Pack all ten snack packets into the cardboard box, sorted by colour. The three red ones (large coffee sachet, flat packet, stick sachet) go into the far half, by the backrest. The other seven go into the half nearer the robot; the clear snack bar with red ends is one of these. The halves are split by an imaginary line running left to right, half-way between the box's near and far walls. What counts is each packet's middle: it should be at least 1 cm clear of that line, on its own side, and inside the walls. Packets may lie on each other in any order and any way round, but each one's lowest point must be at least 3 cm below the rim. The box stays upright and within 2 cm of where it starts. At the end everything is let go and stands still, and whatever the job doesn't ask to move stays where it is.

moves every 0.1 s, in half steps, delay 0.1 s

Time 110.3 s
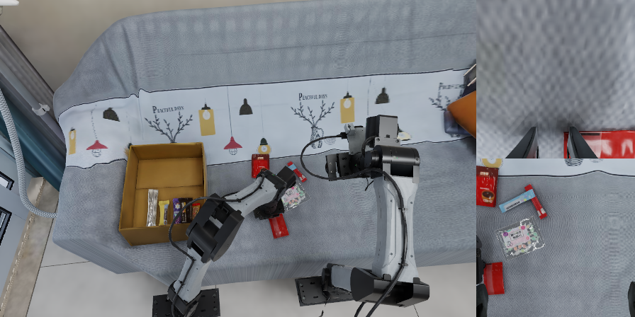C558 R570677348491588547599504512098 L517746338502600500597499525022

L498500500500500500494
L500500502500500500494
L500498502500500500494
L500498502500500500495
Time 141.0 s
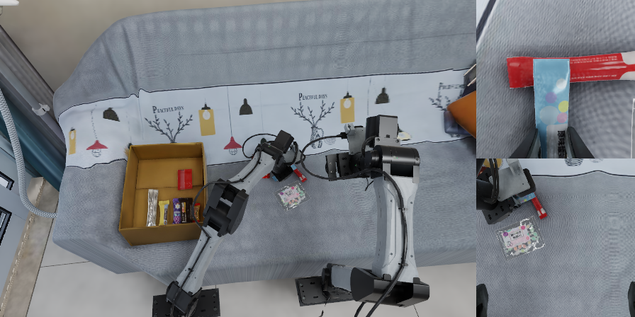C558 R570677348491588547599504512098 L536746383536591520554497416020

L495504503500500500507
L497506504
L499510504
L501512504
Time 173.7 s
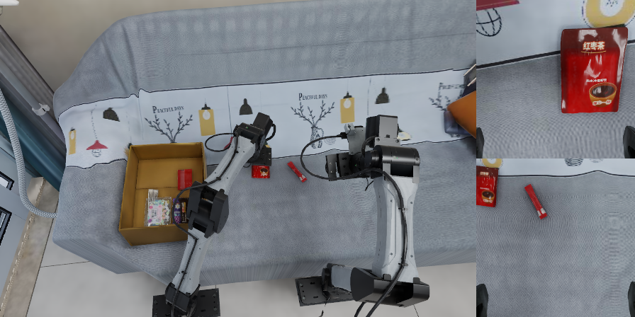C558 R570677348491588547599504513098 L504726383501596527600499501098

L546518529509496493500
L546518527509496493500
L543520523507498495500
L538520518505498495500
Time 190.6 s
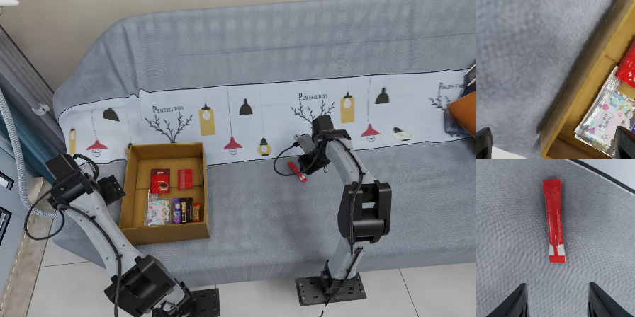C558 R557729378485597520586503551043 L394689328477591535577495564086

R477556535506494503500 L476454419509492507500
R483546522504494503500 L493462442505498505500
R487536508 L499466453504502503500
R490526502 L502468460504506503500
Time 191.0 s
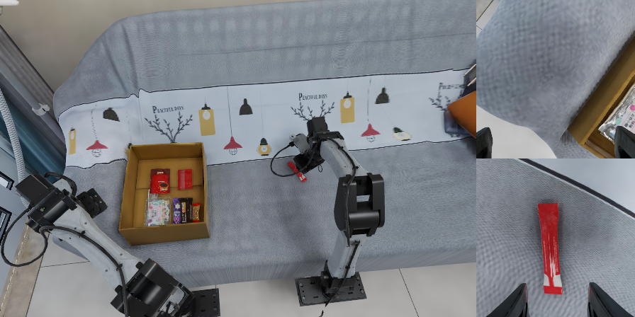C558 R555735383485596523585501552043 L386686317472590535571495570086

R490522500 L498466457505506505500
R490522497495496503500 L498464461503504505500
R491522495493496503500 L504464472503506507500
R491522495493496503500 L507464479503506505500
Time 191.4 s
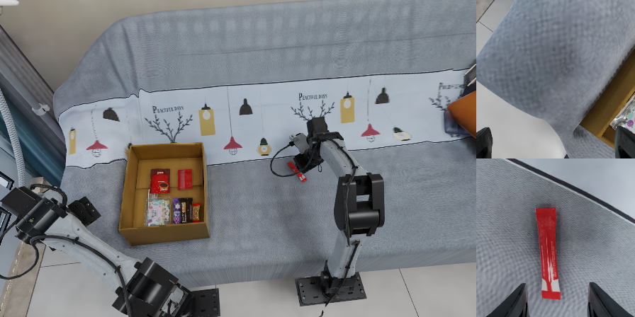C558 R555735384485596524585501552043 L383686311473590535571494570086

R491522495493496503500 L507470481503506505500
R491522495493496503500 L507470481503504505500
R491522495495496503500 L507472483504504503500
R490518497 L507472483
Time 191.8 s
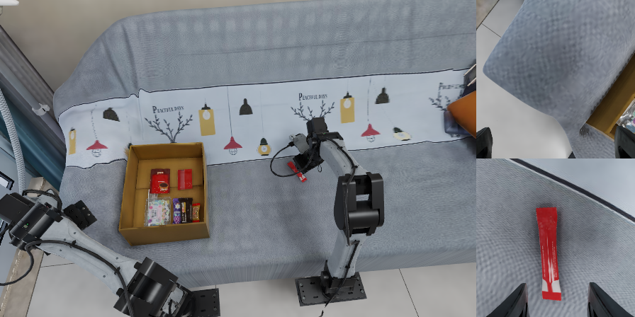C558 R555736384484596523585501552043 L382685309472589536572494570086

R492510497 L508474487
R494508497 L511476492
R494508497 L515478496
R494508497 L514478498
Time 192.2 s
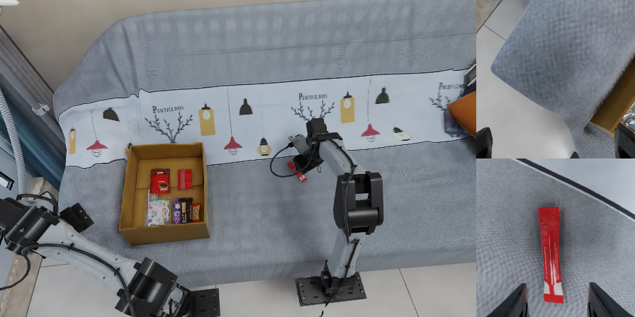C558 R554737384484596523585502553043 L381684307472589537572494569086

R494508497 L512478498
R494508497 L512478498
R494508497 L512478498
R494508497 L512478498
R494508497 L512478498
R497508495 L512480498
R497506495 L512480498
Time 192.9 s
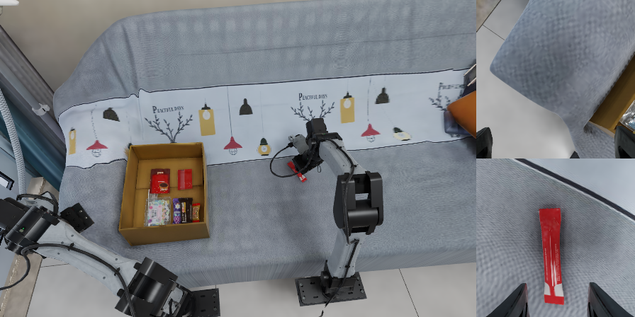C558 R554737384483596523585502553043 L381684307473589537572494569086

R498504498 L510482498
L510484498
L510484498
L509486497
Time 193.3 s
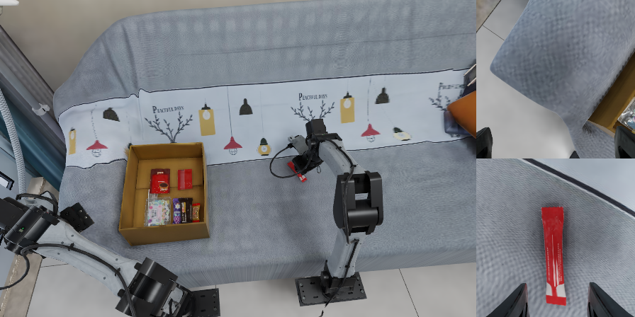C558 R554738383483596522584503554043 L382683307473589537573494569086

L509486497
L509486497
L509486497
L509486497
L509486497
L509486497
L509486497
L507490497
L506492499
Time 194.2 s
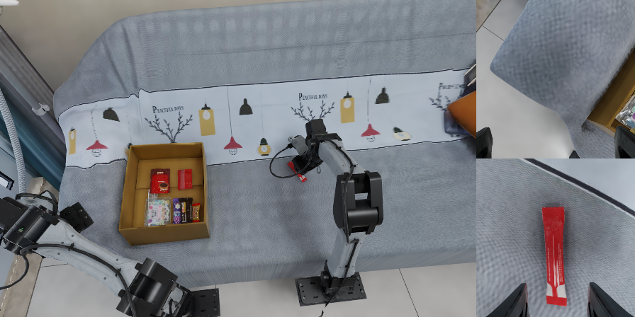C558 R554738383483596522584503554043 L382682307473589537573494568086

L504494499
L504494499
R500506500 L504494499
R500512500 L504494499
R500514500 L504494499
R498514500 L504494499
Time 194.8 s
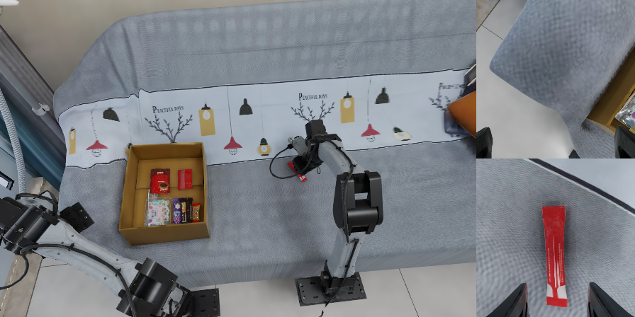C558 R554739383483596522584503554043 L382682307473589537573493568086

R498514502500498498500 L504494499
R497512504 L504494499
R499514504 L502494498
R502514502 L502494498
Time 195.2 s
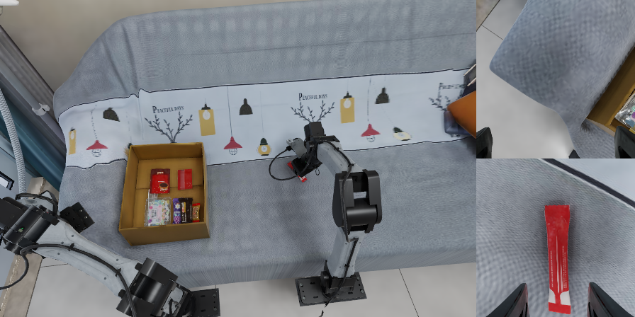C558 R553741383483596521584503554043 L382682307473589537573493568086

R502514500502498500500 L502494498
R502514502 L502494498
R501514504 L502494498
R501512506 L502494498
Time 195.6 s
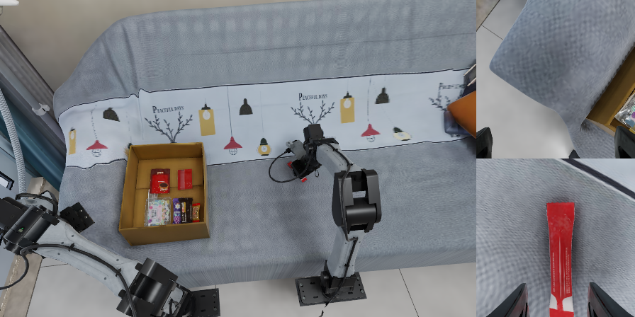C558 R553744382482596521583503555042 L382682307473589537573493568086

R501514504 L502496500
R501514504
R502514502
R501514504
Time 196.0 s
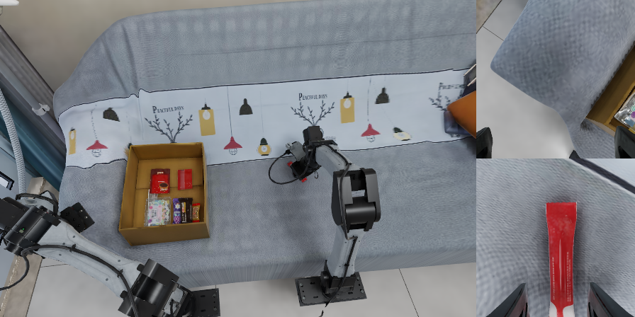C558 R553747382482596521583503555042 L383682306472588538573494568086

R501514504
R501512504
R501514504
R501514504
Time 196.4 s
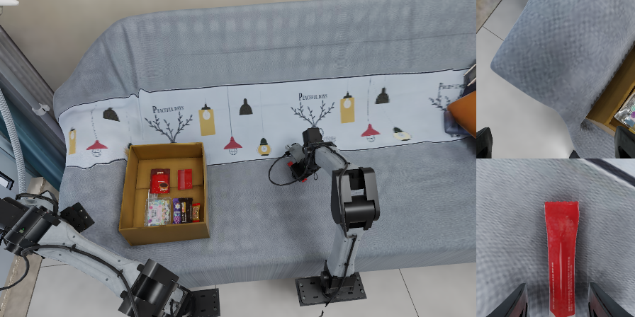C558 R553749382482596521583503555042 L383682307472588538573494568086

R501514504
R500500500
hold
R500498500
R500496498
R500496498
R502494498
R503492496
R503490496
R503488494
R503486494
R503484494
R505484495
R505482493
R505480493
R505480493500500500495
R505480493500500500495
R505480493500500500494
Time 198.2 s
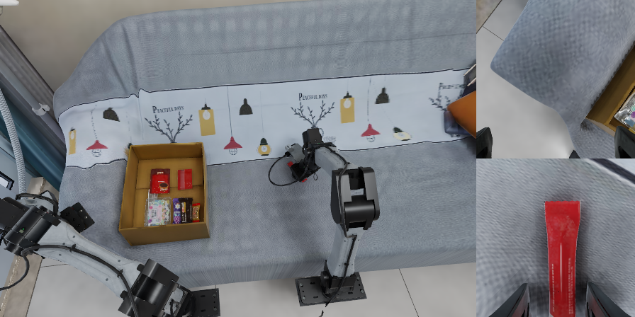C558 R553749382482596521583503556039 L383682307472588538573494568086

R505480493500500500494
R505480493500502500494
R505480493500502500494
R505480493500502500494
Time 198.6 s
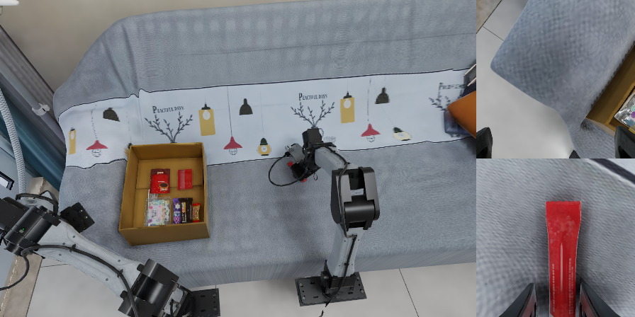C558 R553749382482596521583503556031 L383682307472588538573494568086

R505480493500502500494
R505480493500502500494
R505480493500502500494
R505480495500502500494
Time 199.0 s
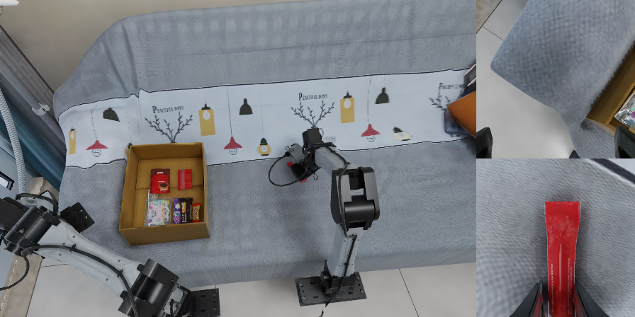C558 R553749382482596521583503556022 L383682307472588538573494568086

R505480495500502500494
R503482496502502500494
R502484498502500500494
R502486498502500500495
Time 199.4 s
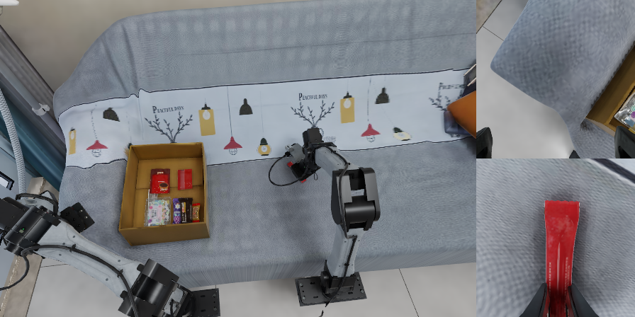C558 R553749382482596521583503556014 L383682307472588538573494568086

R502486498502500500495
R500486498502500500495
R500486498502500500507
R502486498
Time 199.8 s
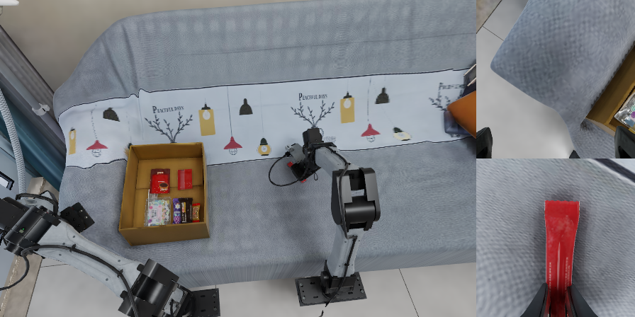C558 R553749382482596521583503556014 L383682307472588538573494568086

R502488500
R500492500
R500496502
R500500500500500500500
R500500500
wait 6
R490468499
R478438499
R454410497501504504500
R431388504507506507500
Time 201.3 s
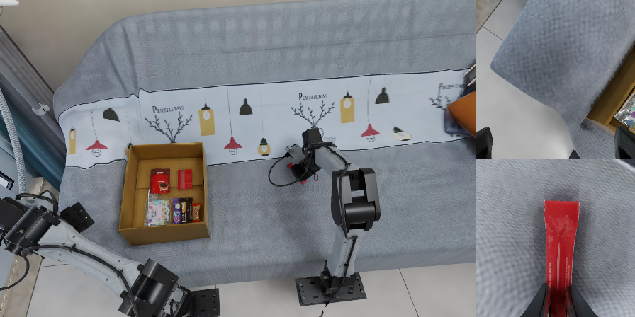C558 R552747380482597519582504556014 L383682307472588538573494568086

R419394498507510509500
R420414492503514509500
R425432489499516510500
R427440489499518510500
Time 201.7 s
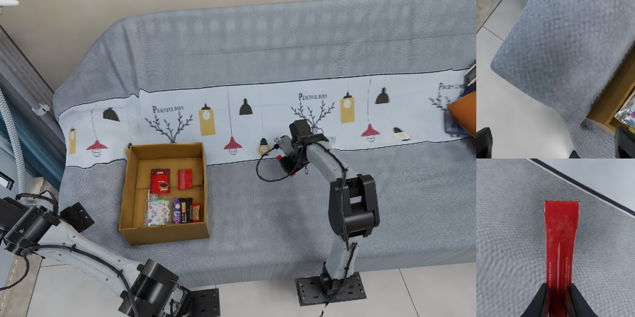C558 R539733380479595522582505556014 L383682307472588538573494568086

R424438493500518510500
R422436494504518513500
R420434496506518513500
R420436496506520513500
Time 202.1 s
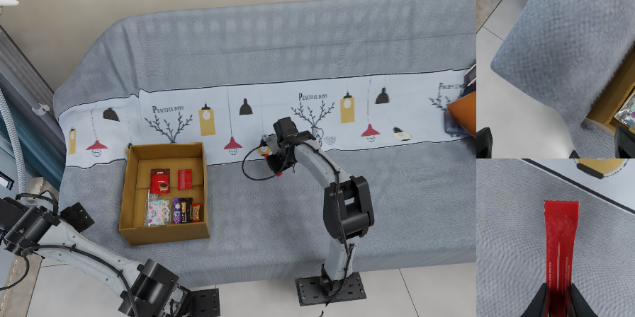C558 R526728378475594522584510553014 L383682307472588538573494568086

R419436500506520513500
R417438500506520513500
R419444500506522513500
R419452500504522513500
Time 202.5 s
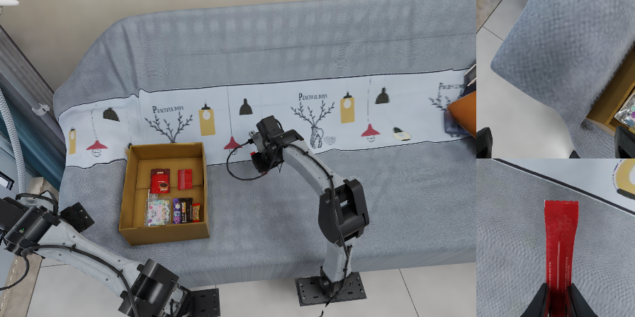C558 R512721375470592524586515549014 L383682307472588538573494568086

R421460500502522512500
R421464502502522512500
R419474504500522510500
R419486504499522508500
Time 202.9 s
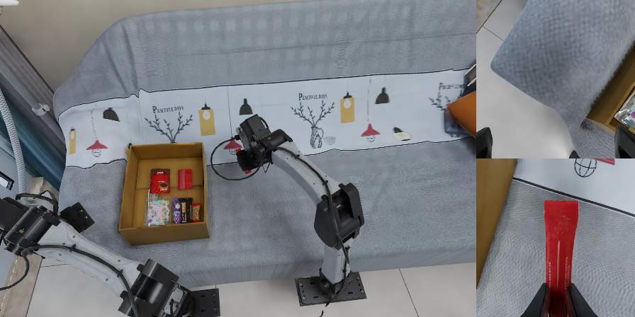C558 R498713372463589528587522545014 L383682307472588538573494568086

R417492504499522508500
R419492504499524506500
R418490506501524508500
R418488506501524508500
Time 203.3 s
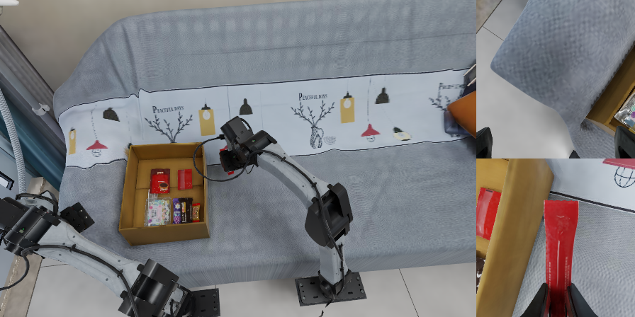C558 R483709369458586528587529540014 L383682307472588538573494568086

R419492504501522508500
R419494504501522508500
R417498502501522506500
R417502502501522506500
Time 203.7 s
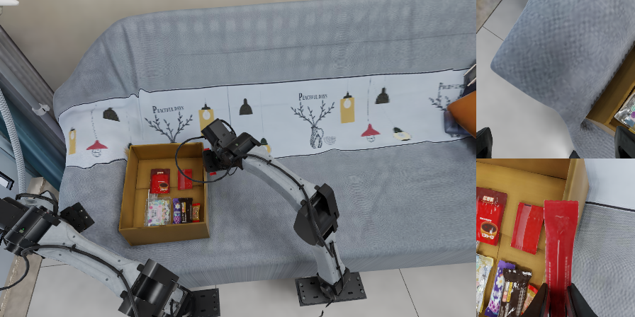C558 R469706366454583530587535535014 L383682307472588538573494568086

R415506499503522507500
R417514498501522506500
R417526498501522506500
R417534502503522507500
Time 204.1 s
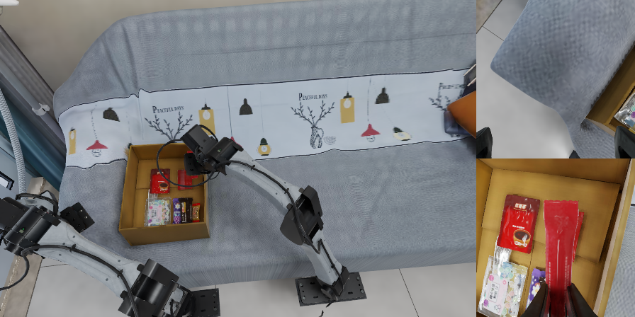C558 R455704362450581532586540531014 L383682307472588538573494568086

R426554509503522507500
R427564515505520507500
R433572530506520511500
R433576541510520514500
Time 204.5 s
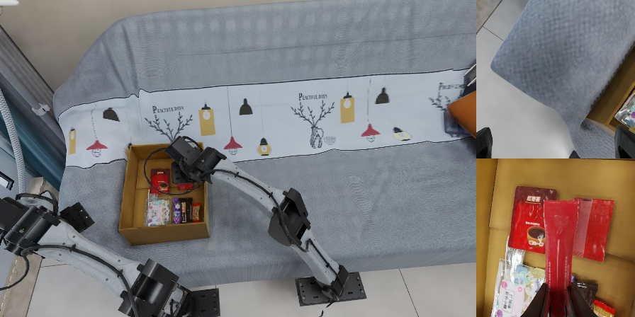C558 R445712358451582531587542526014 L383682307472588538573494568086

R438578547510518514500
R446582547510516512500
R455572542511512510500
R462564537511510508500
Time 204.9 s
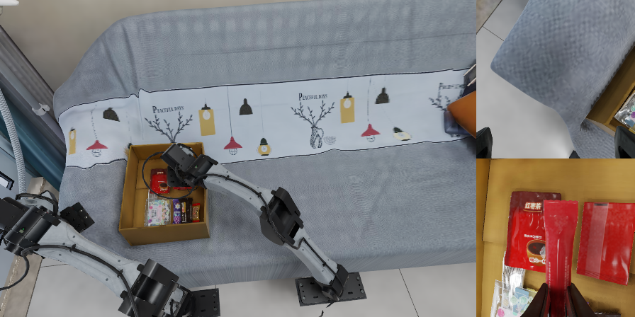C558 R439722361450580533586545522014 L383682307472588538573494568086

R464552535511510508500
R467548533511510506500
R471550532510510503500
R475542529508508501500
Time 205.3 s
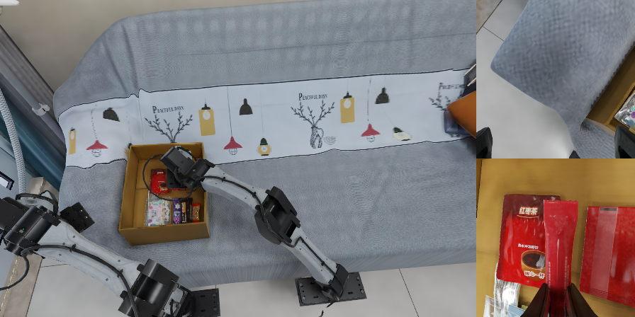C558 R436728363448579534586547522014 L383682307472588538573494568086

R478536527510508503500
R475526529511508506500
R475520529511508506500
R475528529509508505500
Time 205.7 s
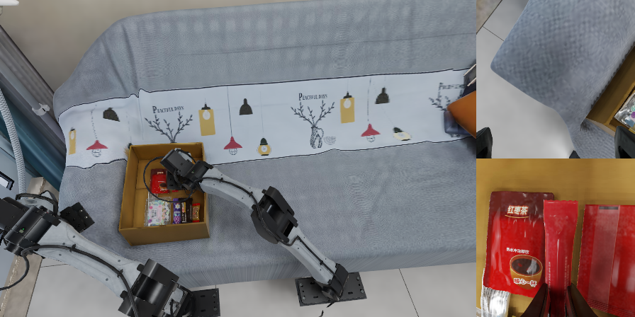C558 R435732363449579534586546521014 L383682307472588538573494568086

R478534527510508503500
R478530527510508503500
R480518527509508505500
R480512527511508506500
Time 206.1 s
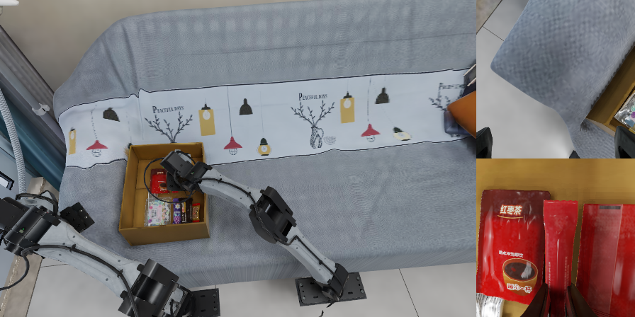C558 R434735364450580533586546521014 L383682307472588538573494568086

R480510525511508506500
R480510525511508506500
R482510526509508505500
R482512526510508503500
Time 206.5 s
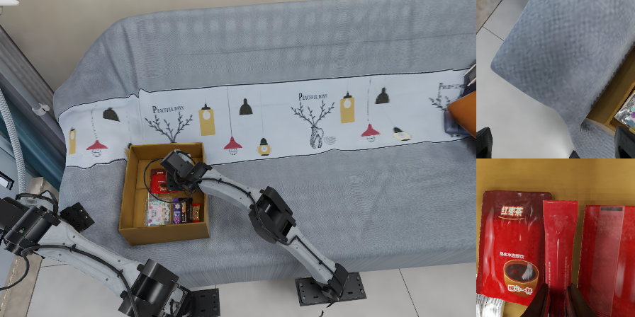C558 R434735364449579534586546521014 L383682307472588538573494568086

R482512524510508503500
R482512524510508503500
R484512524510508503500
R484512524510508503500
R484512524510508503500
R484512524510508503500
R484512524510508503500
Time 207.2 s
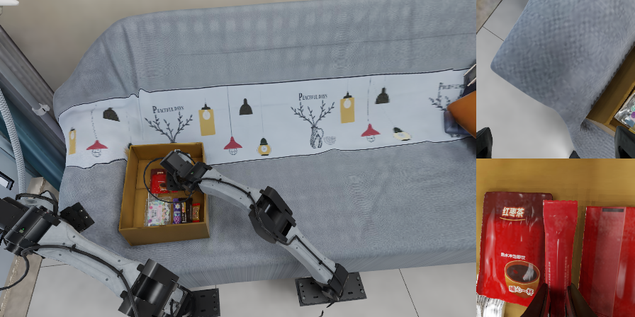C558 R434735364449579534586546521014 L383682307472588538573494568086

R485510520508508503500
R488504514508506503500
R491494509505502505500
R493490505
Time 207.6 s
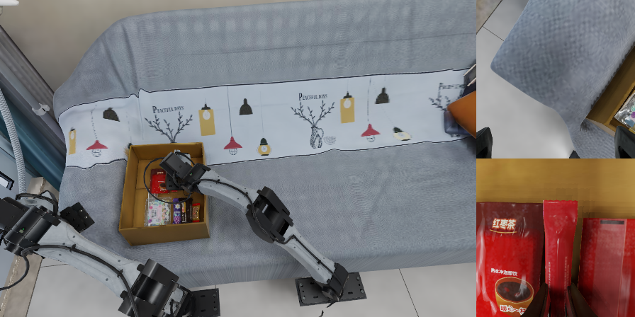C558 R433737367450578537587546520014 L383682307472588538573494568086

R493492503
R498496500
R498496500
hold
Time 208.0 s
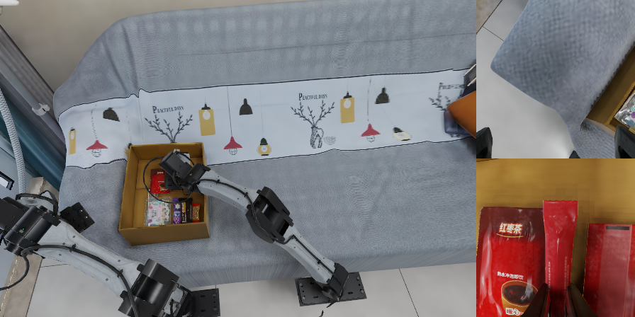C558 R432737367449577538586547520014 L383682307472588538573494568086

hold
hold
R500496498500500500520
R500492498500500500520
R509466491500500500512
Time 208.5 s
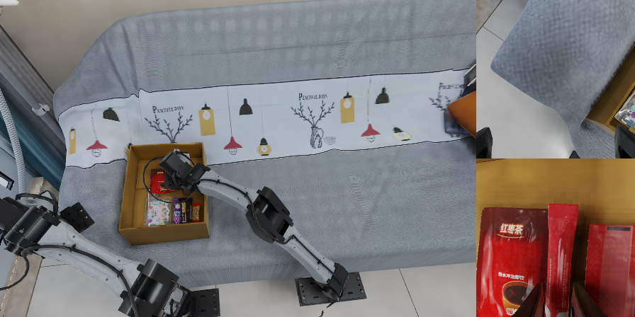C558 R432737367449577538586547520027 L383682307472588538573494568086

R521440483
R540398474503494492500
R558358462504490486500
R552364465504490488500
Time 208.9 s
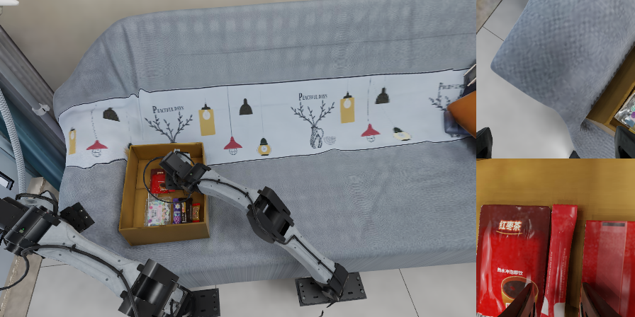C558 R434735366450578537587545520033 L383682307472588538573494568086

R564348465508484487500
R583352460509478481500
R600368456506474473500
R607374461504474470500
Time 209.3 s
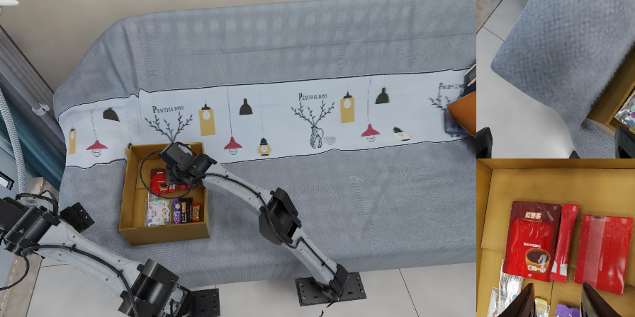C558 R440717362452580536587540527033 L383682307472588538573494568086

R609390464502476472500
R620412468499478469500
R630434471497480469500
R630440471496480471500
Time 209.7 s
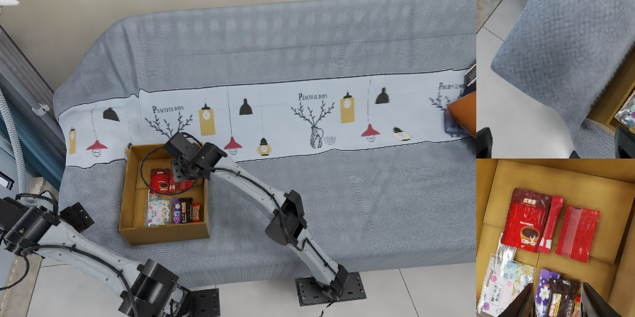C558 R451704359457584534588530537033 L383682307472588538573494568086

R630448471494480473500
R628460469492480474500
R597474472491484480500
R589486471488486484500
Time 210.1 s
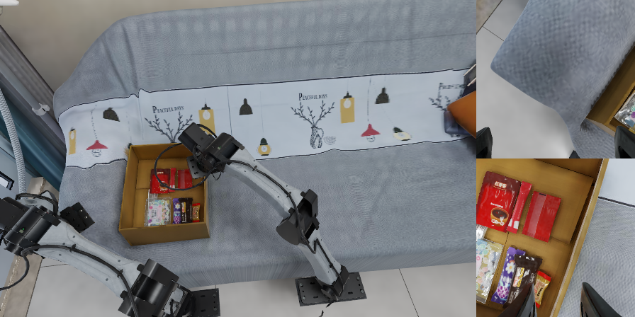C558 R466699359465588532589520542033 L383682307472588538573494568086

R579490471490488488500
R579490469487490490500
R566478476493492495500
R556474478494494499500
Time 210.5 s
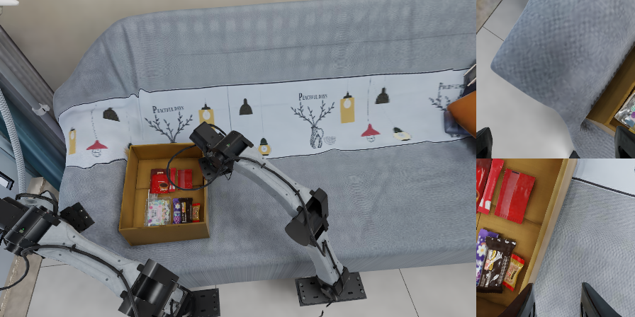C558 R476701359471592528589514544033 L383682307472588538573494568086

R550478475494494499500
R546480479494494501500
R541478482495494503500
R539476484495494503500
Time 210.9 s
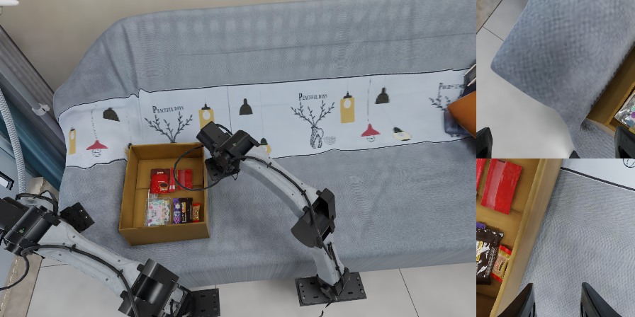C558 R481702358474593526589513544033 L383682307472588538573494568086

R535474485497494506500
R532472487497494506500
R529474484497496506500
R520472485499496506500
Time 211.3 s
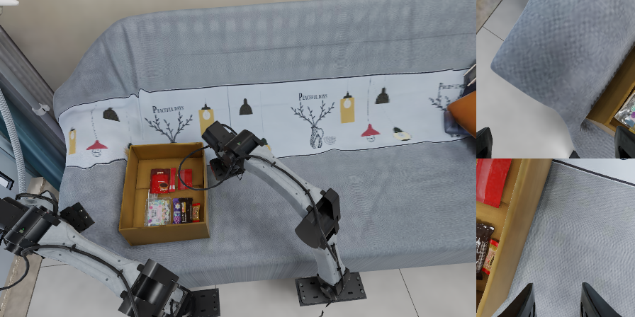C558 R484702358475594525589512544033 L383682307472588538573494568086

R517472484499496506500
R515470484499494508500
R515470484499494508500
R515470484499496508500
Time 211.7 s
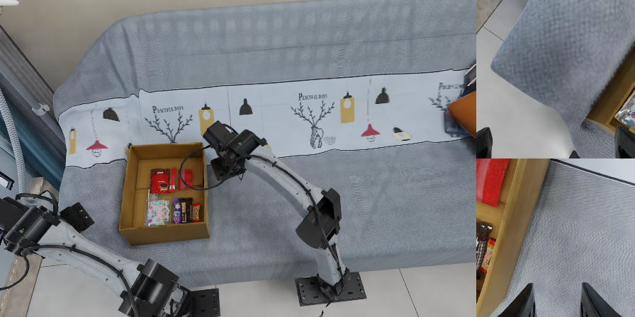C558 R485703358475594525589512544033 L383682307472588538573494568086

R517470484499496506500
R516470486499496506500
R517470484499496506500
R516470486499496506500
R517470484499496506500
R517470484499496506500
R516470486499496506500
R517470484499496506500
R517470484499496506500
R516470486499496506500
R517470484499496506500
R517470484499496506500
R517470484499496506500
R516470486499496506500
R516470486499496506500
R514474486499496506500
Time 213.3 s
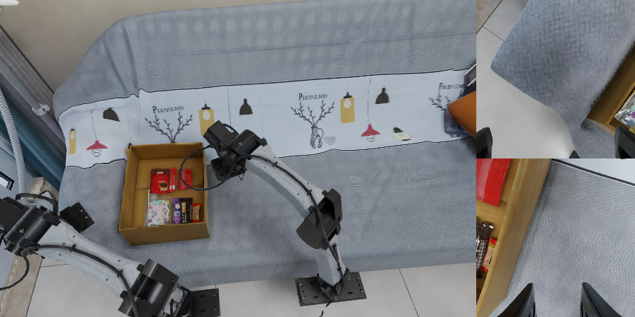C558 R485702358474593525589513544033 L383682307472588538573494568086

R512480488
R512484488
R512486490
R512486490
R512486490
R512486490
R512486490
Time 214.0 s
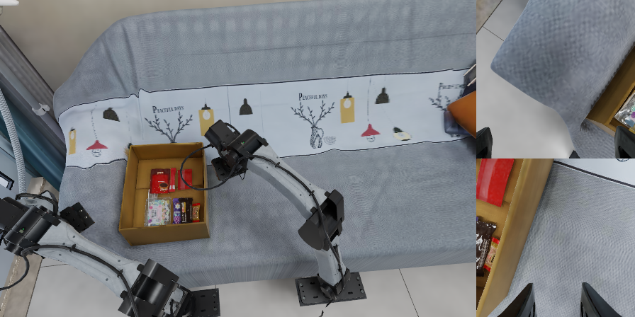C558 R485701357473593525588513545033 L383682307472588538573494568086

R512486490
R507490491
R505498493
R503504494
